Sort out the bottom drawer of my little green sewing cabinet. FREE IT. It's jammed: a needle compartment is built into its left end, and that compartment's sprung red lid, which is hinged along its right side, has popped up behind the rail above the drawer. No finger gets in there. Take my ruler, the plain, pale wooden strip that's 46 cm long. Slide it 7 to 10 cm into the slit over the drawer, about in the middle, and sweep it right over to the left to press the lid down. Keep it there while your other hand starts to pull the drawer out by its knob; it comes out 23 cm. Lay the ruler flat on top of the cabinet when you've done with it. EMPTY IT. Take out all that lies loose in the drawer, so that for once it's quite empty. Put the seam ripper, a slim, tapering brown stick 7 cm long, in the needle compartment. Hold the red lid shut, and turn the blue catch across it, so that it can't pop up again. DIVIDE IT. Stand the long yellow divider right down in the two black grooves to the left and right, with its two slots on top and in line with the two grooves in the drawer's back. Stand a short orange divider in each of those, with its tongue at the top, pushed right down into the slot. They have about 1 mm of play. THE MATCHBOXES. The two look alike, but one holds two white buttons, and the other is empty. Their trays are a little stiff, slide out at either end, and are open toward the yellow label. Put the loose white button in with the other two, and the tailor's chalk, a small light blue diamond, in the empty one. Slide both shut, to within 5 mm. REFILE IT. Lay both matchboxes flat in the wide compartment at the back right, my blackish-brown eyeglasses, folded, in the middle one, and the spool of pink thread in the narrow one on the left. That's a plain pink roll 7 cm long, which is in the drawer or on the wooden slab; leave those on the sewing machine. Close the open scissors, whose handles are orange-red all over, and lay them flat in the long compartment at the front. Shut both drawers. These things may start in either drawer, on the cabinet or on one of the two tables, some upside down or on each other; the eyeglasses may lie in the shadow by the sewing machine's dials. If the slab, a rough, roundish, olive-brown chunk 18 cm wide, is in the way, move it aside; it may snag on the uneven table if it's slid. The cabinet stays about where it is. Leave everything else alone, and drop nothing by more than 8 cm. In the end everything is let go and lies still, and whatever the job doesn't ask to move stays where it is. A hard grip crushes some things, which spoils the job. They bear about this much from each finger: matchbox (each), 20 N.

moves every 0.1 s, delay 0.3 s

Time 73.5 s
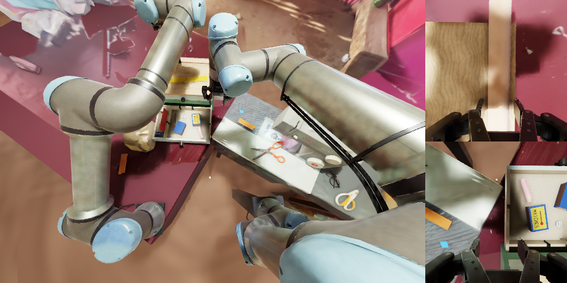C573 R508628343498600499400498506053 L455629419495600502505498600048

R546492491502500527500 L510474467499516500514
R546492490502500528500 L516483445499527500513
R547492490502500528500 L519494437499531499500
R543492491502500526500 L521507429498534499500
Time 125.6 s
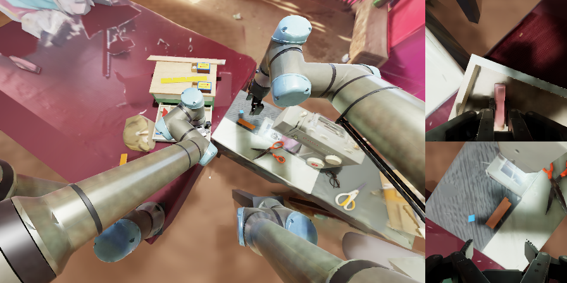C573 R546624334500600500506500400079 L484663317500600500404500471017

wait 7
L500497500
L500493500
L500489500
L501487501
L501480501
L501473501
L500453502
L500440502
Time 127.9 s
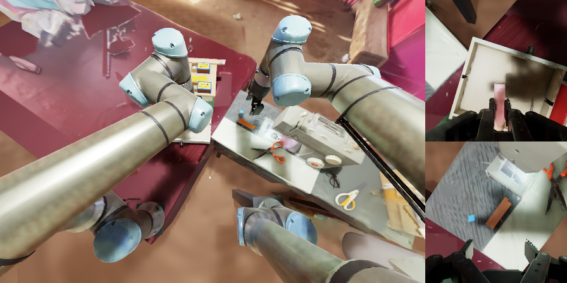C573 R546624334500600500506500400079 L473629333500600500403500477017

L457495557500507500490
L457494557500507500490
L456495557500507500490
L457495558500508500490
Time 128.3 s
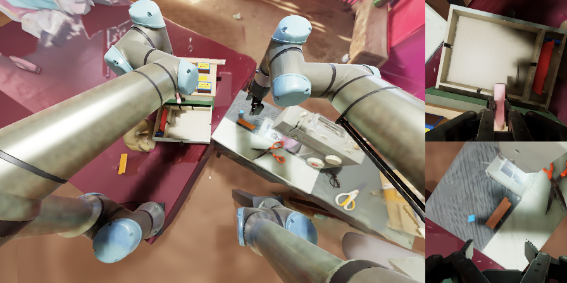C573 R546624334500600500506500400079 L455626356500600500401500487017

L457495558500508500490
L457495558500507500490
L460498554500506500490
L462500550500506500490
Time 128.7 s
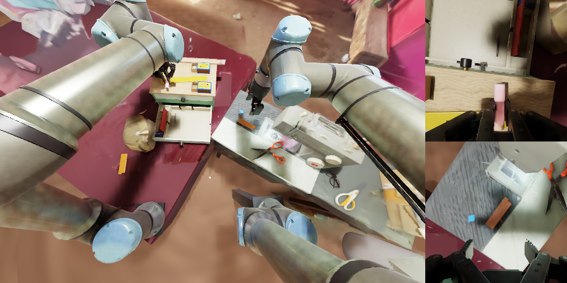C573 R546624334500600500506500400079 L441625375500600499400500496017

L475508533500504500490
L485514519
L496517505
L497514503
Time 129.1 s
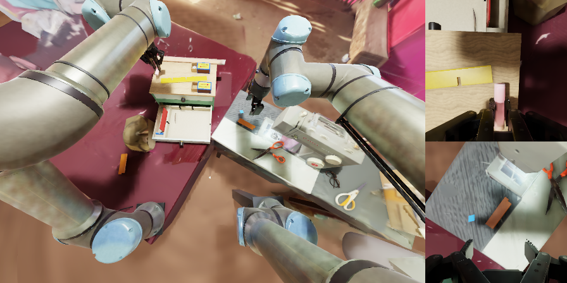C573 R546624334500600500506500400079 L426624395500600500400500504017

L500507500500501500514
L500504500500501500513
L500501500500501500513
L500501500500500500506
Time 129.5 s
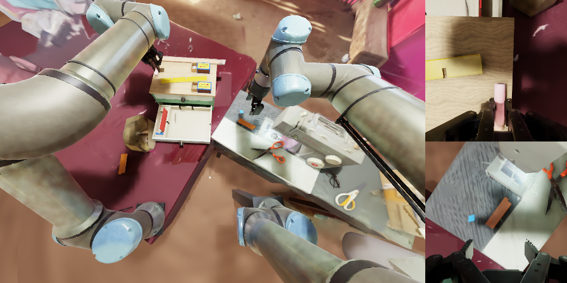C573 R546624334500600500506500400079 L425629397500600499400500504017

L500500500
L500500500
hold
hold
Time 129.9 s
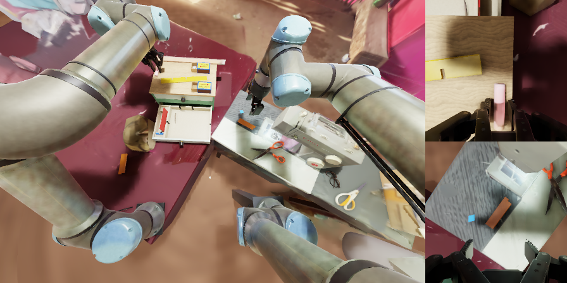C573 R546624334500600500506500400079 L425630397500600499400500505030

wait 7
R491502500 L500496500
R481504500 L500492500
R458509501 L494482496
R442511503 L488475491
R429514503 L469475475
R428514503 L455481462
R427515503 L444487452
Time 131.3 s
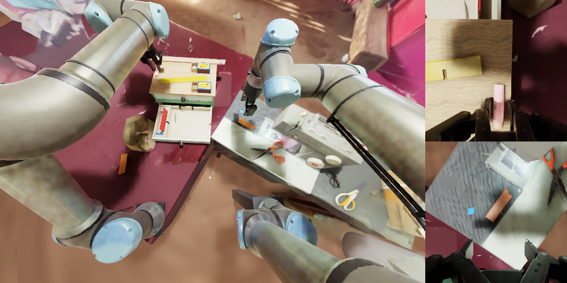C573 R534627335500600500505500400079 L423625395500600499400500505030

R427515503 L444488452
R427515503 L444490452
R426515503 L444490452
R426515503 L444491452
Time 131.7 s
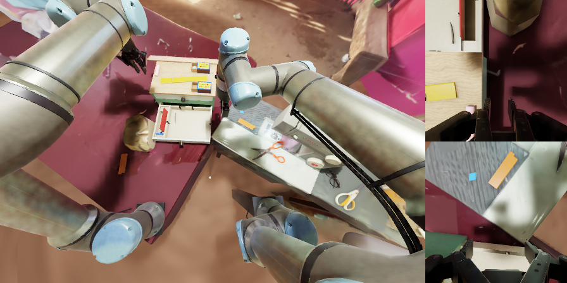C573 R511632335500600500505500400079 L408620382500600499400500505030

R426515502 L443490452
R427515502 L443491452
R427516502 L444490452
R428520503 L444491452
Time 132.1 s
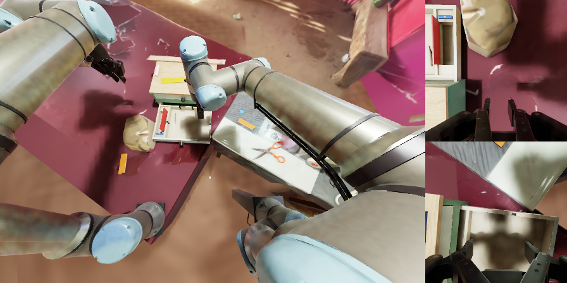C573 R481638337500600500505500400079 L385617362500600499400500505030

R429523504 L444491452
R448532506 L449492456
R465539508 L455493461
R486535508 L470494473
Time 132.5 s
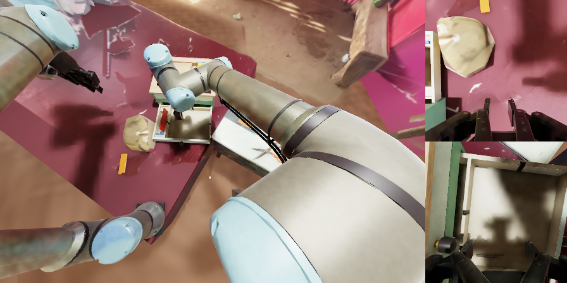C573 R455645338500600500505500400079 L364614345500600499400500505030

R493524506 L480496481
R499510503 L492498492
R500505502 L496499496
hold
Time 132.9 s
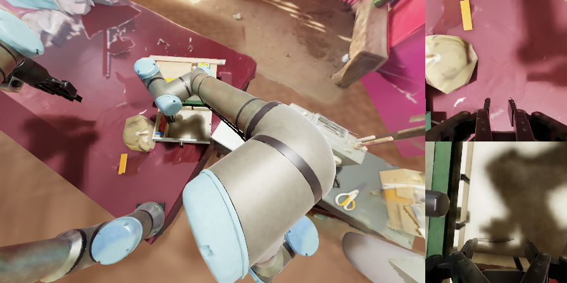C573 R446657341501600500506500400079 L351612334500600499400500505030

hold
hold
hold
R499505500
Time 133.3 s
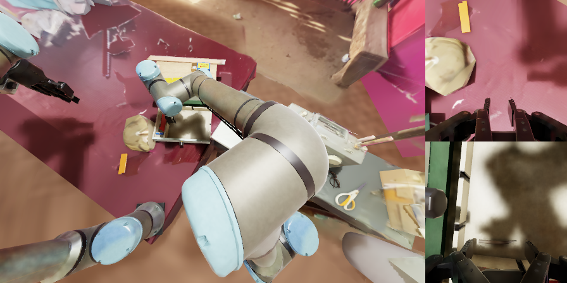C573 R446658341501600500506500400079 L350612333500600499400500505030

R499510500
R499515500
R500516499
R500514499
R500512499
R500507499499500500476
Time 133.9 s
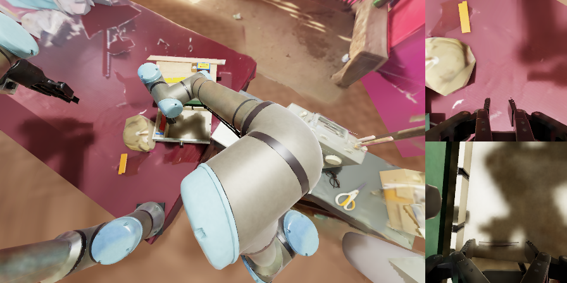C573 R446662341500600501506501400079 L350611333500600499400500505030

R500503499499500500476
R500500499499500500476
R499500500500500500488
R499500500500500500488
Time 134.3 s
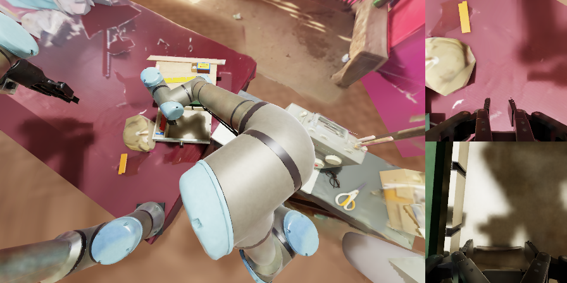C573 R446666341500600500506500400068 L350611333500600499400500505030

R499500500500500500488
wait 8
R500496499
R500493498
R500489496
R500486496
R500476490
R500466485
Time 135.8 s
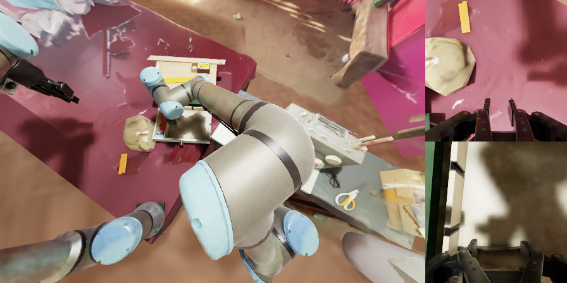C573 R446664340501600499506499400068 L350611333500600499400500505030

R488453478500502501490
R477447475500503501490
R459465485501506501490
R451486496501508500490
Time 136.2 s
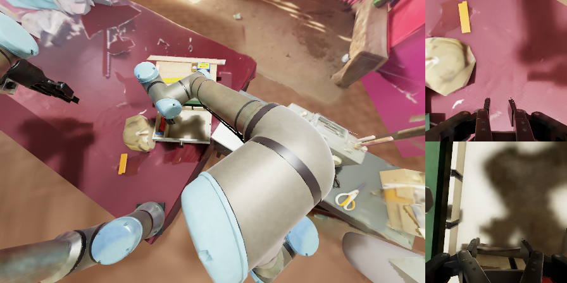C573 R445654336501600499505499400068 L350611333500600499400500505030

R459504504500507500490
R473504502500505500490
R490502501
R495500500
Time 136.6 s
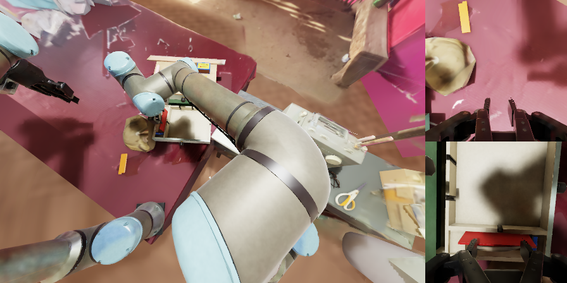C573 R429646332500600500496500400068 L350611333500600499400500505030

hold
hold
R501506501
R500513501
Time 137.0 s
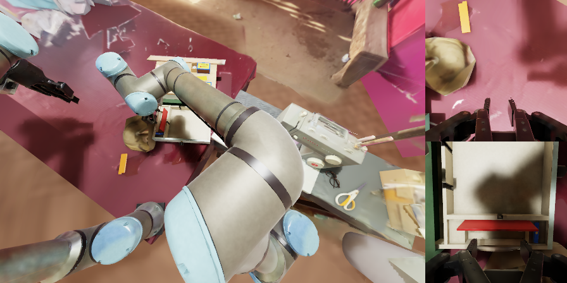C573 R426646332500600500495500400068 L350611333500600499400500505030

R500523501
R501528500
R501530500
R501530500
R501525500
R501520500
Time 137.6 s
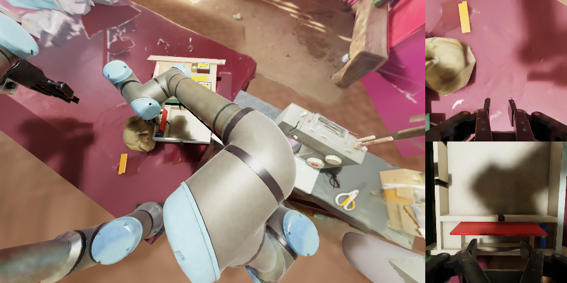C573 R426655332500600500495500400068 L350611333500600499400500505030

R501515500
R501513500
R501508500500500499514
R501504500500500499512
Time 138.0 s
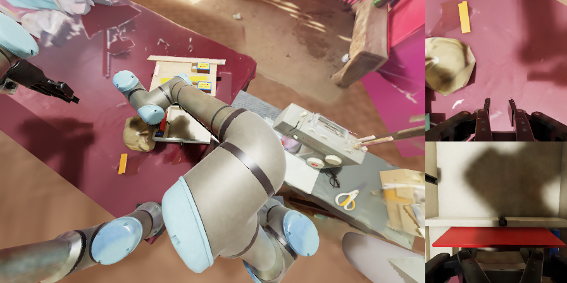C573 R426663332500600500495500400068 L350611333500600499400500505030

R500501500500500500512
hold
hold
hold
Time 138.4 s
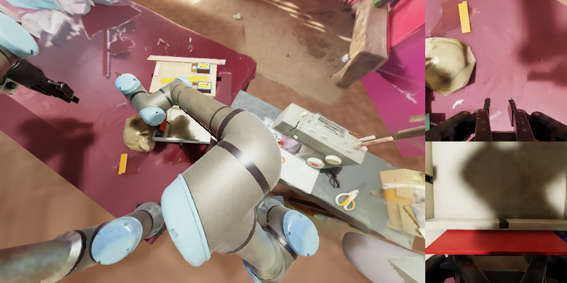C573 R426665332501600500495500400080 L350611333500600499400500505030

hold
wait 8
R500496501 L506502498500504500486
R500492501 L513504497500508500486
R500488500 L531510493500518500486
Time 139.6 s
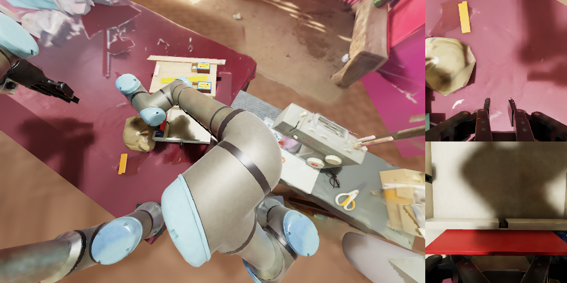C573 R426665332500600500495500400080 L350611333500600499400500505030

R500487500 L543514490500525500500
R500475500 L557518485500533500500
R499462500 L561519484500535500500
R504451502500500508460 L565520483500537500500
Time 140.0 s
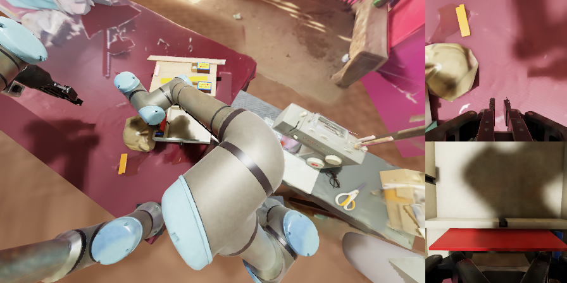C573 R426662332500600500495500400080 L360615331500600499403500524015

R509450504501500516460 L564520484500538500500
R515464506501500524460 L564520484500538500500
R516479507501500526460 L564520484500538500500
R518492507501500528460 L565520483500537500500
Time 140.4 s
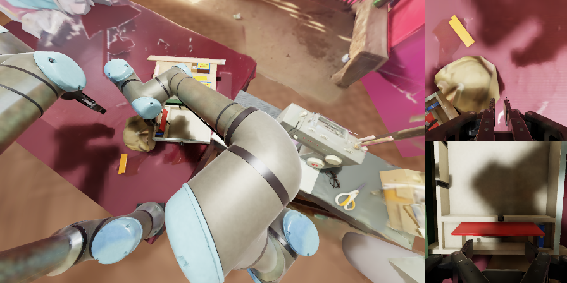C573 R428646333491600500495500400062 L382622324499600499424500565015

R518495508502500529460 L565520483500538500500
R517502510502500527476 L562521484500536500500
R516508513501500525492 L560521484500535500500
R510514511500500515500 L549521487500529500500
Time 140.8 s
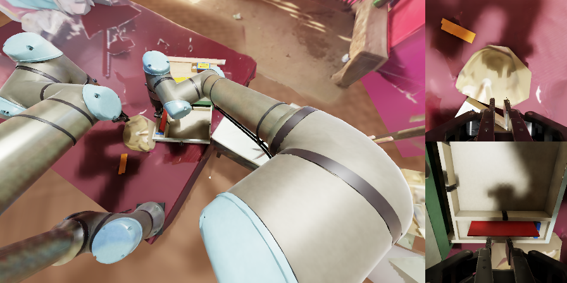C573 R434641336457590502495500400007 L406629318499600500462500593015

R505518509500500506500 L541520489500524500500
R500513504 L522519495500513500500
R500507503 L510518498500506500500
R500502501 L500511500
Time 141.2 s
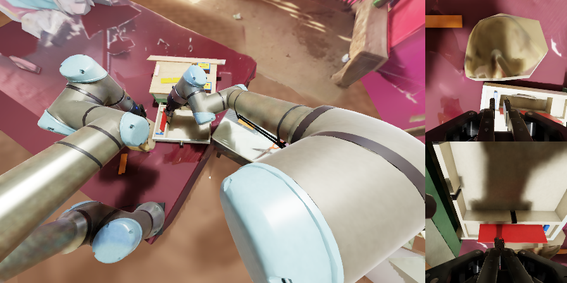C573 R438644339438579503495500400000 L425637313499600500500500600015

R500502501 L500505500
R500502501
R500502501
hold
